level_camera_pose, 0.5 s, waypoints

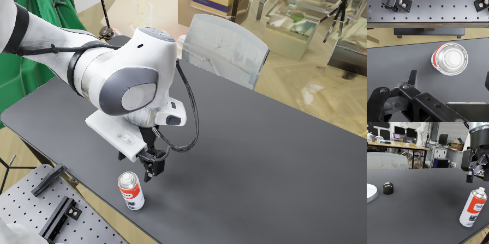R -122 574 312, -22 94 -26, -76 0 65, 88. Camera 748, 0 78 63, 100 0 0
R470643328478594474424500565088

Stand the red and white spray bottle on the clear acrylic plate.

R464656324478594474424500565088
